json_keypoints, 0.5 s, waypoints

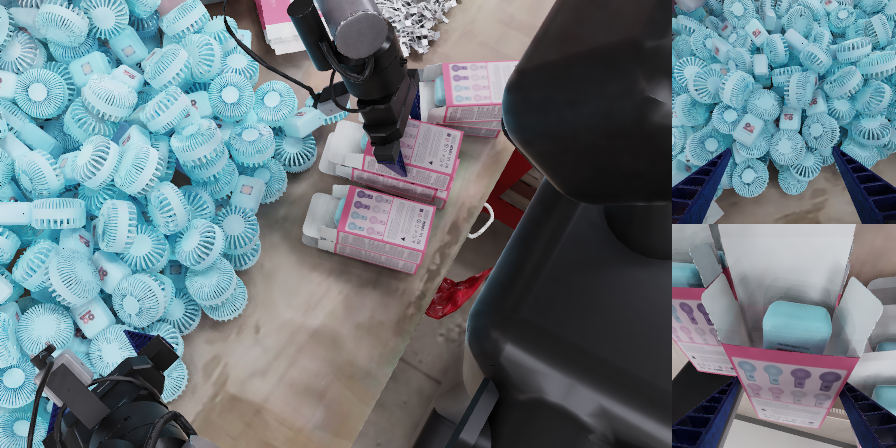R 265 -182 130, -37 7 -93, 25 -95 -17, 96. L 433 327 263, 77 -21 -61, -25 -97 2, 103. Camera 129 268 1113, 16 -27 -95, -86 -51 0
{"right": {"points": [309.7, -190.1, 240.9, 250.8, -126.6, 139.4, 280.0, -237.6, 119.8]}, "left": {"points": [341.2, 351.8, 336.1, 417.7, 266.9, 264.3, 448.5, 386.4, 262.0]}}

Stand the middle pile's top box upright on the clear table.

{"right": {"points": [307.4, -189.3, 234.6, 253.8, -146.5, 129.4, 272.9, -217.1, 117.1]}}
